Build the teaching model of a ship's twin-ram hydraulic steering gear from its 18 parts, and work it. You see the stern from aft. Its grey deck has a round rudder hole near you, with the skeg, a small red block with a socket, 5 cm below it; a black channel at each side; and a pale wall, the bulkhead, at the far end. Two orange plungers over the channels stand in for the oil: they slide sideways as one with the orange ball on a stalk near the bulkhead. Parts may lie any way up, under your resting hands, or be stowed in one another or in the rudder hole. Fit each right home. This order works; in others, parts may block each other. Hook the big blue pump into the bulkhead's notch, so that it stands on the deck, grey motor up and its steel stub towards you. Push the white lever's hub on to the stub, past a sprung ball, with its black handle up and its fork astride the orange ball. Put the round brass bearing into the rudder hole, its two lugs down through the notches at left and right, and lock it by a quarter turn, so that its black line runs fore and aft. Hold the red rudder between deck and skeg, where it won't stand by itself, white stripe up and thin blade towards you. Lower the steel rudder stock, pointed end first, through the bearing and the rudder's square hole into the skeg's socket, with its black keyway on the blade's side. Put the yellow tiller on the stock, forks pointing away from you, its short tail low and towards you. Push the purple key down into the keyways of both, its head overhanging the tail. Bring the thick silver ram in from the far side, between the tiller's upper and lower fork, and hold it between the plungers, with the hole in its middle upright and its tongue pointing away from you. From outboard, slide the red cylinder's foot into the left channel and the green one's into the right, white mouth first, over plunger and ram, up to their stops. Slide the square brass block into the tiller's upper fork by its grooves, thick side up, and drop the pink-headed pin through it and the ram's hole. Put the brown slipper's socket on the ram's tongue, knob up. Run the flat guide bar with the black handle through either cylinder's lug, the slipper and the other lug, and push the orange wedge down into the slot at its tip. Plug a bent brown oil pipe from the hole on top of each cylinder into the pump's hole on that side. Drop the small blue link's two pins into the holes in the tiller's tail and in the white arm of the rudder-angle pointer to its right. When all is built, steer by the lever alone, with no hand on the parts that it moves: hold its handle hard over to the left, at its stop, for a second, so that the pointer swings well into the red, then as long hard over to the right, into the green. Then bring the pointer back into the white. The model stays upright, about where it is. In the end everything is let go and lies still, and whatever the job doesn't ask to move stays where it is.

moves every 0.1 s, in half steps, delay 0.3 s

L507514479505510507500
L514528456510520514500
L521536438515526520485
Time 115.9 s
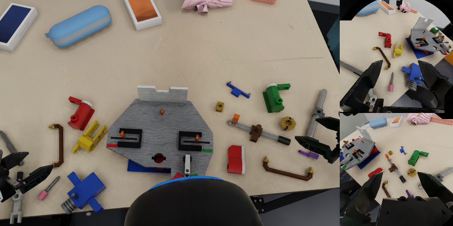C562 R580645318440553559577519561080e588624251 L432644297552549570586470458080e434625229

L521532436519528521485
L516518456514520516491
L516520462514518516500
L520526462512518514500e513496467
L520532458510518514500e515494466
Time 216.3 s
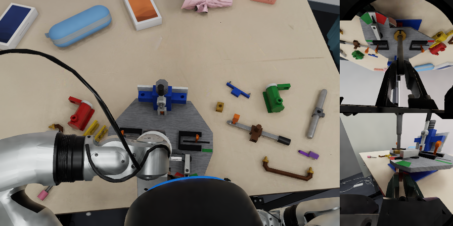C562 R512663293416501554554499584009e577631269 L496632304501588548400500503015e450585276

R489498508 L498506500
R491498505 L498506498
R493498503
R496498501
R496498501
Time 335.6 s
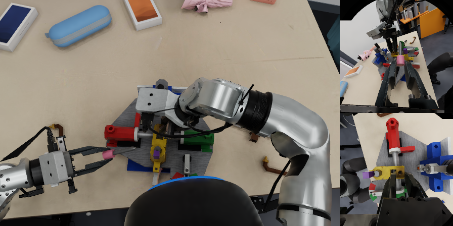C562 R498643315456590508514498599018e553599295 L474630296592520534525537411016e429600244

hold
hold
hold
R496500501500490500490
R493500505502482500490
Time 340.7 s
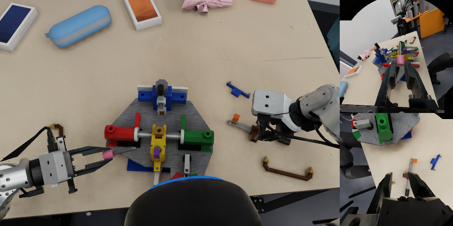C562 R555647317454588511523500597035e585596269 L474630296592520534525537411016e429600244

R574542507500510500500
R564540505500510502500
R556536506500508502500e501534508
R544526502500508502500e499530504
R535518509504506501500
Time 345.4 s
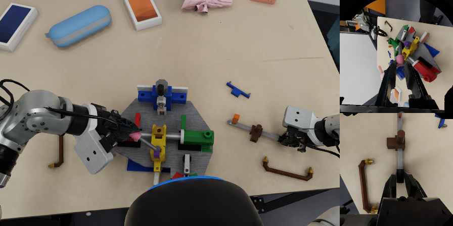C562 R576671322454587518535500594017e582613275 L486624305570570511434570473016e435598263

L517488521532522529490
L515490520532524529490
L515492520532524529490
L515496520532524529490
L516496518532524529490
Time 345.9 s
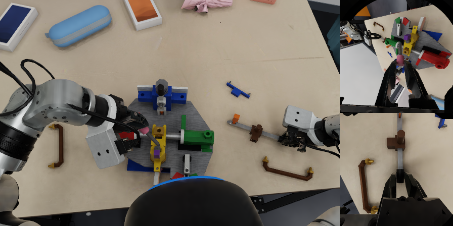C562 R576671322454587518535500594017e582613275 L490623308557581516418558500016e440597269

L516498518532522529490
L514500518532522529490
L516500518532524529490
L514502516530524529490
L512502516531522527490
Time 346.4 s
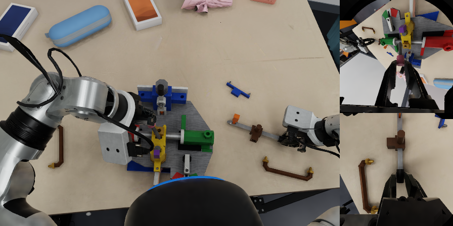C562 R576671322454587518535500593017e582613275 L494623312542587526411534529016e445595275

L508500513523516520490
L508500513524516518490
L508502511523516520490
L510504512523516520490
L507502509516510512490
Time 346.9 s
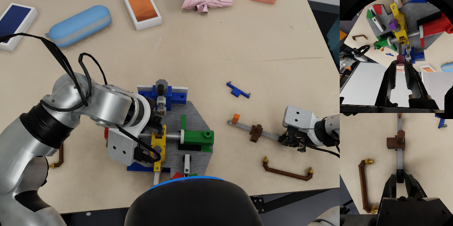C562 R576671322454587518535500593017e582613275 L496625314531588535412513546016e449596278

L503498507509504505490
L501494504
L501494504
L501494504
L501494504
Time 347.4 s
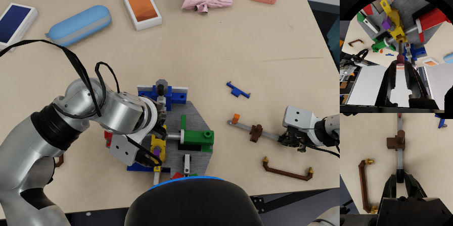C562 R576671322454587518535500593017e582613275 L497626315528587541415502553016e450596279

L502494502
L502496502
L502498502
L502498502
hold
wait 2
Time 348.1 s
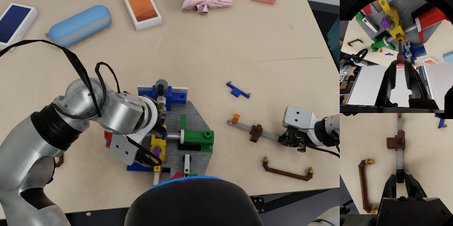C562 R576671322454587518535500593017e582613275 L497626315527586542415501553016e450596279

hold
L500506498
L498512500
L498516500
L498518502
L500516500
L500518500
L500518500
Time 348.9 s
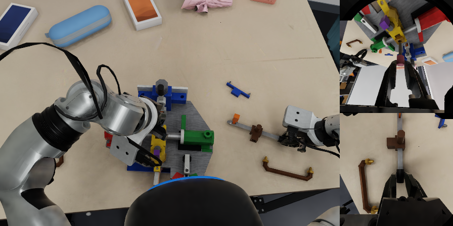C562 R576671322454587518535500593017e582613275 L497627315527586543415500553016e450597279

L500518500
L500512500
L500506500
hold
hold
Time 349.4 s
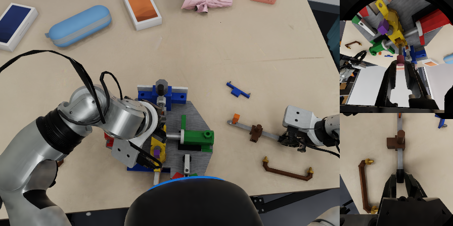C562 R576671322454587518535500593017e582613275 L497631315527586543415500553016e450600279

hold
hold
L500506498
L502510500
L502514500
L502514500
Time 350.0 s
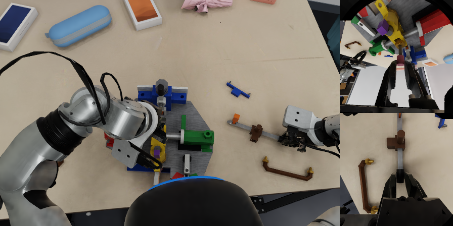C562 R576671322454587518535500593017e582613275 L497631315527586543415500553016e450600279

L500516500
L502518500
L502520500
L502518500
L500518500
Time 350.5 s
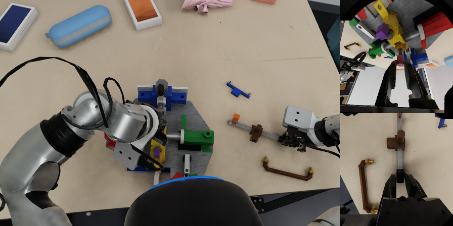C562 R576671322454587518536500593017e582613275 L497635315527587542415501553016e449603279

L500522498
L498520498
L500516498
L500510498
L500508498
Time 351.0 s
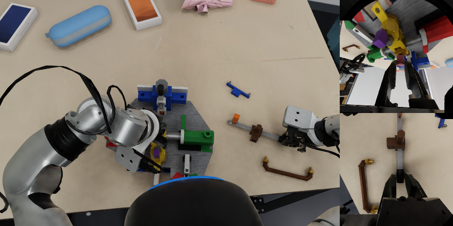C562 R576671322454587518536500593017e582613275 L497639315527586543415500553016e449606279

L498508498
L498508498
L498508498
L498508498
L498508498
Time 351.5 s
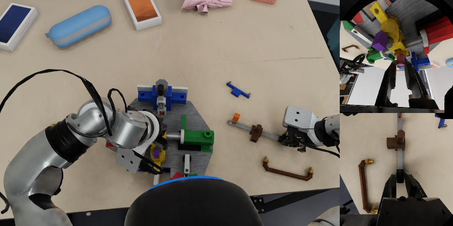C562 R576671322454587518536500593017e582613275 L498639315527586543415500553016e449607279

L498508498
L498508498
L498508498
L498508498
L498508498
L498508498
R507500497 L500504498498500502519
R515500494 L502500500500500500519
R523500491 L502500500500500500516
R530502488 L500496502
R530502486 L493478491
R530502486 L487458480
R530502486 L480442471505494497500
R532502486 L477442466509488495500
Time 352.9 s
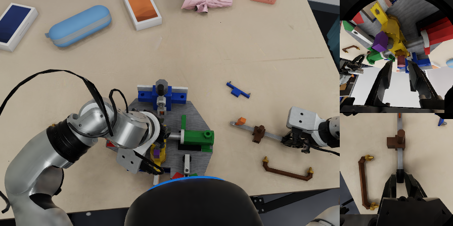C562 R578671321453587518534499594017e581615275 L498639315527586543415500553034e449606278

R526502488 L467444465515478492500
R520502491 L462442466522472491500
R511502492 L475462476515480492500
R509502493 L475472480513480492492e472478458
R509502493 L470476484513478492492e472476454
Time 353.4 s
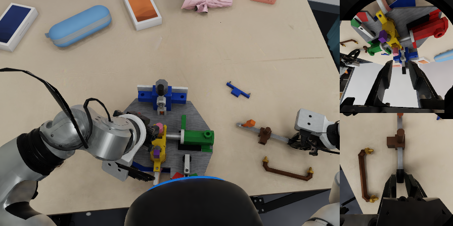C562 R582671320453586518535500594017e579618277 L490627310523580555409497541034e441600271

R509502493 L468478485513478494494
R507502495 L479486489513482494500
R503502496 L479488495513480494500
L474490498513480494500
L480490501511484495500
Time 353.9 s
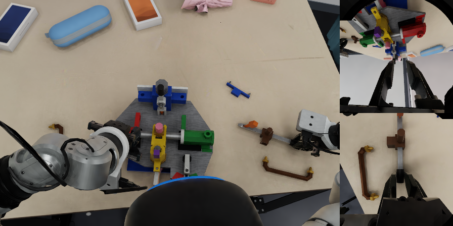C562 R583671319454587518536499593017e579618276 L483621306517573566404498527026e435596262

L481494505510486497500
L483498508510484497500
L480502511510482497500
L480500511511482495500
L482500512510484497500e496496487
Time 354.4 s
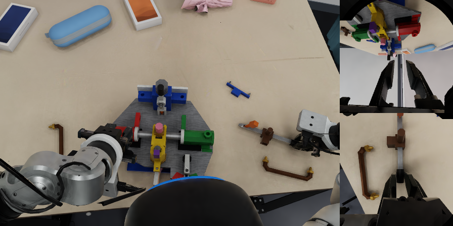C562 R583671319454587518536499593017e580617276 L480620306512567573401499517026e433596258

L487500508508488499500
L491502505502494500500
L496504501
L496502501
L496502501
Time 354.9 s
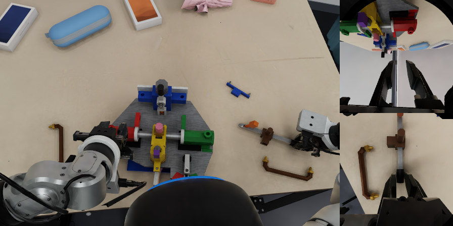C562 R583671319454587518536499593017e580617276 L477620308505562579400500507026e432596256

L496504501
L496502499
hold
hold
hold
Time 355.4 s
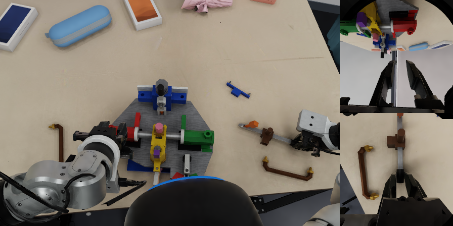C562 R583671319454587518536499593017e580617276 L477620308505562578400500506026e432596256

hold
R500486500
R500474500
R498464502
R494456511506500503490
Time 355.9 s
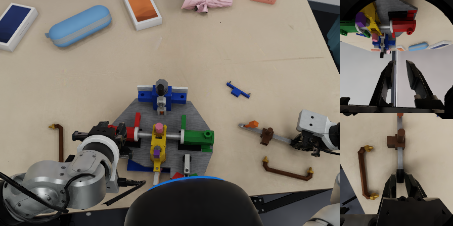C562 R584671318454587517536500593017e580616276 L477620308505562578400500506026e432596256

R474440514505496505490
R455426516503492507490
R428414512497488506490
R408412507493486507490
R394410503493486507490
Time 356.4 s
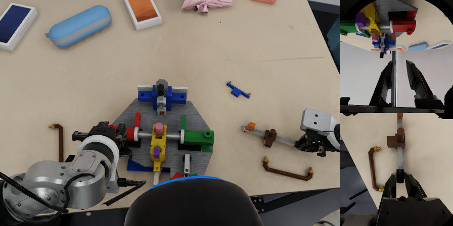C562 R583665316455588513534504594017e584610273 L477620308505562578400500506026e432596256

R389414498491484507490
R385416500493484507490
R383416501493484507490
R391428500495486507490
R405438500497488506490
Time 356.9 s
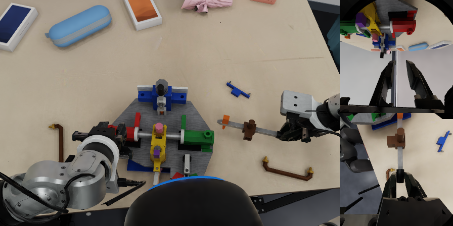C562 R562647316452588499524514596017e584599272 L477620308505562578400500506026e432596256

R413444502499490506490
R441456504503492507490
R439456503503492508490
R429454504503490508490
R409446503501488508490
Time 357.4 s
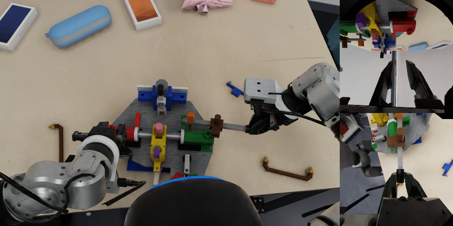C562 R544639314452587488516523596017e579597278 L477620308505562578400500506026e432596256

R431456502503490508490
R437462503503494508490
R427462504503494510490
R413458504505492511490
R430460498503492510490e465476519
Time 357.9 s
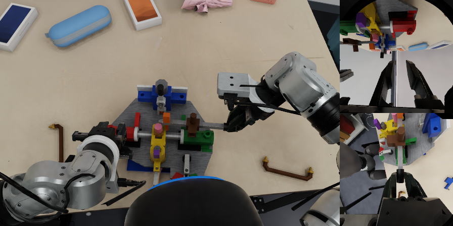C562 R533635313453586482512527596017e573595284 L477620308505562578400500506026e432596256

R436466497505492511490e472478514
R439476491505490511490
R444486494503494508490
R453482501507498507490
R457476502507498509490
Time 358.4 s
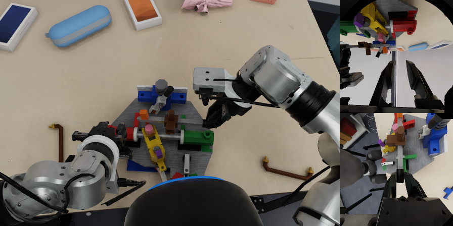C562 R520633313452585479509528596017e567593289 L477620308505562578400500506026e432596256

R463474503507498509490
R465474503507496509490
R467476503509496509490
R467476503509498509490
R467476503509498509490
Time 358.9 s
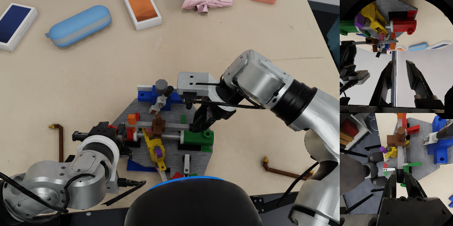C562 R514634312452585478509529595017e563594291 L477620308505562578400500506026e432596256

R471476502507496509490
R477474503507496509490
R483474504507496507490
R484474502507496507490
R484474502507496507490
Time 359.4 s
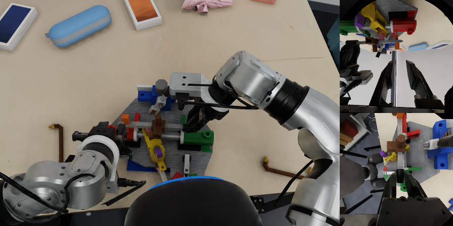C562 R512634312452585479509528596017e561594292 L477620308505562578400500506026e432596256

R484474502507496509490
R486478502505496507490
R490484503503498505490
R496492501
hold
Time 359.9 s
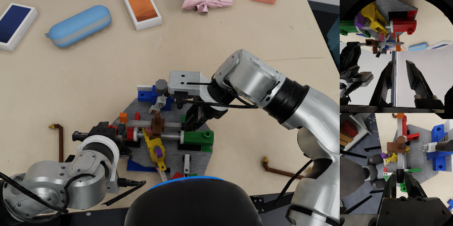C562 R510632313450585480507527596017e561594292 L477620308505562578400500506026e432596256

hold
hold
hold
L500512512
L501522524500502498500
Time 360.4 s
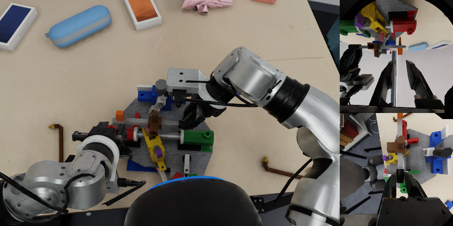C562 R510631313450584481507526596017e561594292 L477620308505562578400500506026e432596256

L501520524
L499516524504500499500
L501514522
L499514520
L499510520
L499508518
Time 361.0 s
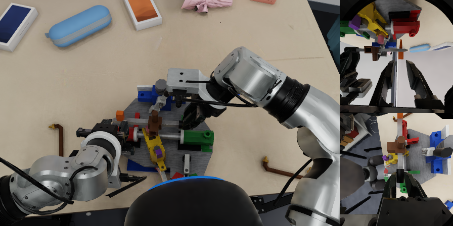C562 R510631313450584481507526596017e561593292 L477624312507562578400502507026e433599258

L500508516
L500508514
L500508514
L500508514
L501506510502500500475
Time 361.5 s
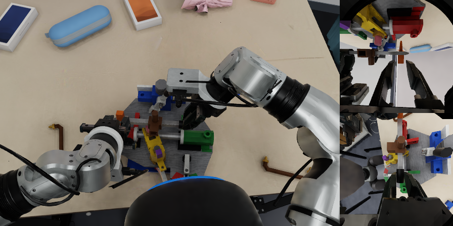C562 R510631313450584481507526596017e561593292 L477627315507562578400502507026e433601260

L501502506502500500475
L500498502502500500487
L500498502502500500488
L500498502502500500488
hold
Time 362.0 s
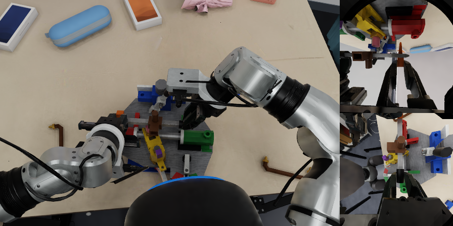C562 R510631313450584481507526596017e561593292 L477628317506562578400502507013e434602261

hold
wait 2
L501488504
L501478506
L501468508
L501464508
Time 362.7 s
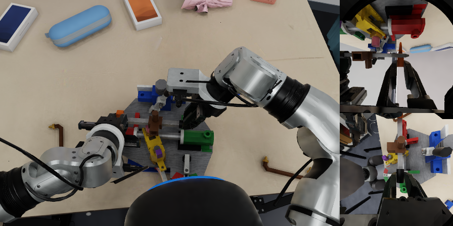C562 R510631313450584481507526596017e561593292 L477628317506561579400502507013e434602261

L501458510
L501454510
L495460507493488491490
L490472503486478484490
L486484498481470479490
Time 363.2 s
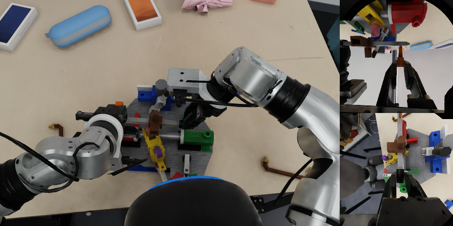C562 R510631313450584481507526596017e561593292 L477621319506561579400502507013e435599262

L482486497481466477490
L480488495481464475490
L480490495483464475490
L480492495483464475490e503476494
L479492495483464475490e501472492
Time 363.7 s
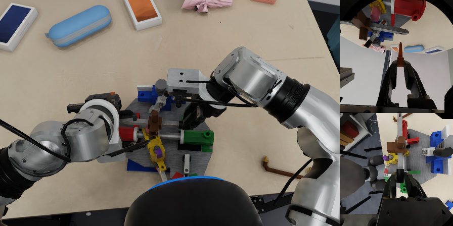C562 R510631313450584481507526596017e561593292 L474616320498569573402513485013e436595264

L473502492479462475490
L475512490477464475490
L473508490481464475490
L473506490483464475490e498482488
L473510490483464475490e498480486
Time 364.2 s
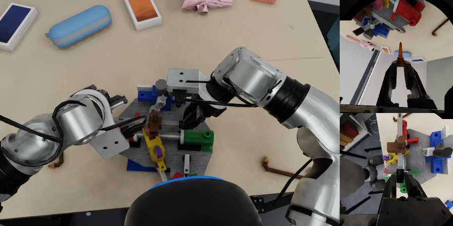C562 R510631313450584481507526596017e561593292 L468615319491578562414525456013e437592263

L473516490481464475490
L473526488479464475490
L471524490481464475490
L471528488481462475490
L473530488481464475490
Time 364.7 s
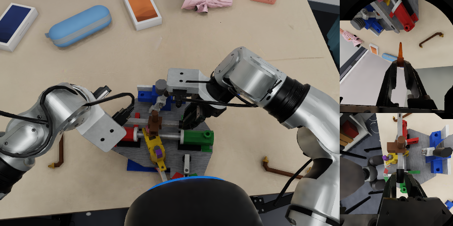C562 R510631313450584481507526596017e561593292 L462617317490586550434532432014e436590261

L473534488481464475490e496494487
L473538488483464475490e496492487
L473546488481462475490
L475554488481464475490
L475554490483464475490
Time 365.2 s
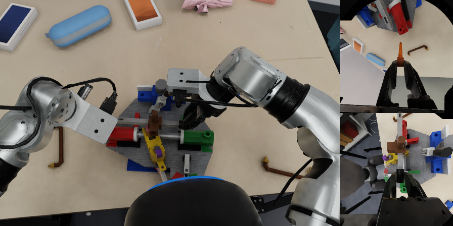C562 R510631313450584481507526596017e561593292 L456623315492593537457531415013e435591260

L477556491485464476490
L477560491486462474490
L479564493486462474490
L481568493485464476490
L482572495485464476490
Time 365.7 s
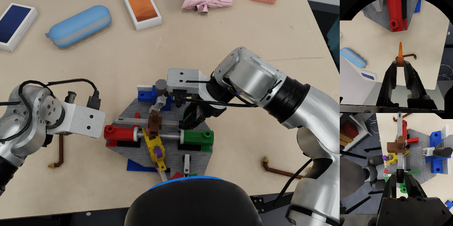C562 R510631313450584481507526596017e561593292 L449638312501598522490522403013e434594259

L490546499490476482490
L492546501492478483490
L494550501492478485490
L494554499492478483490
L496542501494482485490
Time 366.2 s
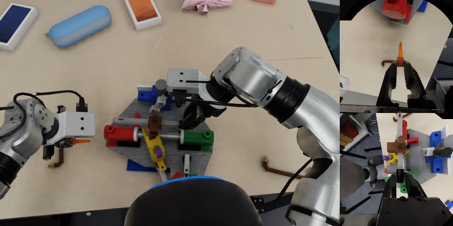C562 R510631313450584481507526596017e561593292 L445651310509599513515512402014e434599260

L495534503496484487490
L499528504497488490490
L499522504499490492490
L502516502499492494490
L502514502499494494490
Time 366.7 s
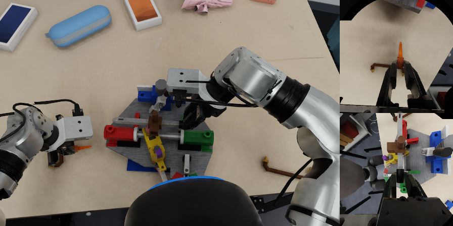C562 R510631313450584481507526596017e561593292 L443663310517598508530503405014e434604262

L502512502499494494490
L502512502499494492490
L501512504499494492490
L501508504501496494490
L503502505
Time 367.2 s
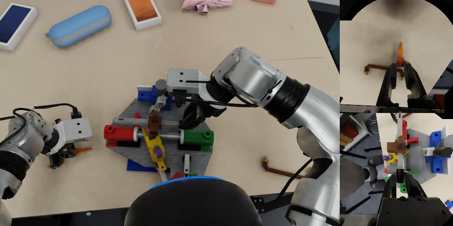C562 R510631313450584481507526596017e561593292 L442667309519598507535500406014e435607263

L505496505
L506494503
L506494503
L505494505
L503496505
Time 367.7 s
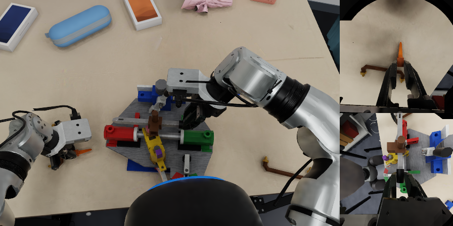C562 R510631313450584481507526596017e561593292 L442669309520598507536499407014e435608263

L501496504
L501496504
L502496502
hold
hold
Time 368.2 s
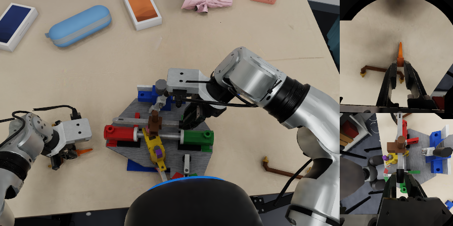C562 R510631313450584481507526596017e561593292 L443668309521597507536499407013e435608263

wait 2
L498506500
L500512502
L500518502
L500518498
L499520496
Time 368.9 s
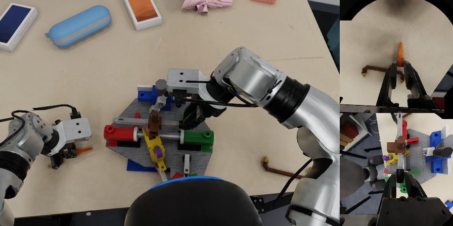C562 R510631313450584481507526596017e561593292 L443668310521597508537500407013e435608263

L499520496
L499518496
L499512496
L499508494
L499508494
